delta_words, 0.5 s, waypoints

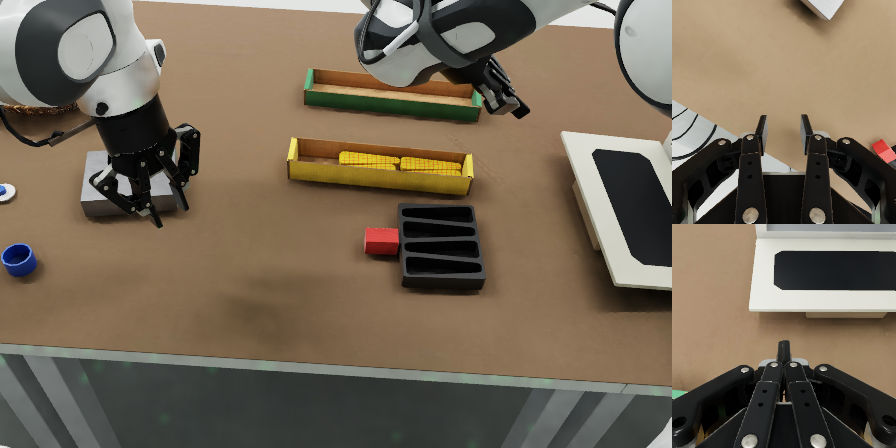R 291 597 760, 74 67 0, 1 -1 -100, 0. L -183 612 559, 17 98 -8, 73 -7 68, 37. Camera 721, 3 75 66, 100 -4 0

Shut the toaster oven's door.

R right 39 down 20 away 2 tipright 12 close 1 L left 83 up 3 near 8 tipaway 3 cw 14 tipleft 3 open 6
